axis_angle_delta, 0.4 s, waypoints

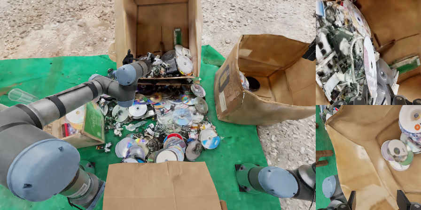R 481 -589 421, -49 33 -81, 66 -46 -59, 62. L 601 72 238, 72 -32 -62, 56 -25 79, 30. Camera 58 28 889, 39 2 -92, 2 -100 -1

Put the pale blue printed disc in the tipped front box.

right position: 0.0 0.0 0.0; rotation: 0.15 0.98 0.14 0.1; gripper: 6.2
left position: -6.8 3.1 7.5; gripper: 3.0
